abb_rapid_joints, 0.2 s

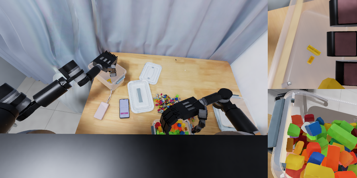R joints 124 -61 -124 -57 119 98 -72, 252 -301 201, -97 26 -2, 19 66 -72, 106, tips -36 85 167, 35 199 218, 31 226 194, 30 242 161. L joints 28 75 154 69 -9 -32 143, 690 181 191, 8 -74 -66, -86 -39 33, 20, tips -21 -99 156, -32 -126 145, -40 -136 113, -39 -154 87. Torso joints 27. Base. Camera 114 1 914, 50 1 -86, 1 -100 0
T_ROB_R: MoveAbsJ [124.2,-61.1,-124.2,-57.0,119.3,98.0,-72.3], vmax, fine, tool0;
T_ROB_R: g_MoveTo 106.0;
T_ROB_R: Set_thumb [-35.6,85.0,167.2];
T_ROB_R: Set_index [34.6,198.9,218.3];
T_ROB_R: Set_middle [31.4,225.6,193.9];
T_ROB_R: Set_ring [30.4,242.4,161.0];
T_ROB_L: MoveAbsJ [27.8,75.0,153.7,68.9,-9.0,-32.4,143.0], vmax, fine, tool0;
T_ROB_L: g_MoveTo 20.1;
T_ROB_L: Set_thumb [-20.8,-99.2,156.0];
T_ROB_L: Set_index [-31.7,-126.1,144.7];
T_ROB_L: Set_middle [-40.3,-136.2,113.3];
T_ROB_L: Set_ring [-39.5,-153.8,87.1];
Set_torso [27.4];
Set_base [0.0,0.0,0.0];

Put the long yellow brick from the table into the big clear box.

T_ROB_R: g_MoveTo 106.1;
T_ROB_R: Set_thumb [-35.6,84.5,168.1];
T_ROB_R: Set_index [35.1,199.2,218.5];
T_ROB_R: Set_middle [32.2,226.0,194.2];
T_ROB_R: Set_ring [30.6,242.2,160.8];
T_ROB_L: MoveAbsJ [22.2,74.2,155.2,63.6,-21.8,-36.3,151.2], vmax, fine, tool0;
T_ROB_L: g_MoveTo 19.4;
T_ROB_L: Set_index [-32.4,-126.6,145.2];
T_ROB_L: Set_middle [-40.4,-136.4,113.4];
T_ROB_L: Set_ring [-39.7,-153.8,87.1];
